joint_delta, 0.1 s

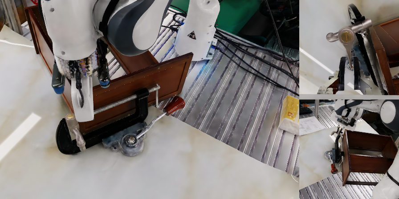R joints -3 14 -7 -120 16 134 74, 580 -70 178, 7 17 -98, -76 -62 -16, 11. Camera 886 203 776, -57 -22 -79, -49 86 11

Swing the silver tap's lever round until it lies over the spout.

R501506499509546501600498
